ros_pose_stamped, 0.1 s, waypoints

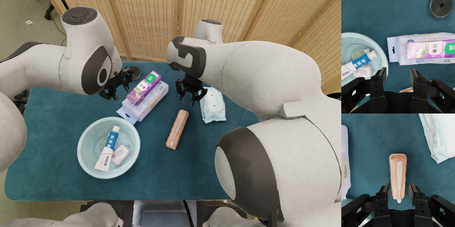R 490 -89 134, -39 15 -91, -36 -93 0, 34. L 457 167 256, 0 0 -100, 73 -68 0, 42. Camera 140 -24 854, 37 1 -93, 3 -100 0
right_pose: {position: {x: 0.4902, y: -0.0889, z: 0.1340}, orientation: {x: -0.961, y: 0.178, z: 0.208, w: 0.038}}
right_gripper: {position: 0.0340}
left_pose: {position: {x: 0.4567, y: 0.1666, z: 0.2558}, orientation: {x: 0.917, y: 0.400, z: 0.000, w: 0.001}}
left_gripper: {position: 0.0416}

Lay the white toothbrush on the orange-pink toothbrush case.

finished: true
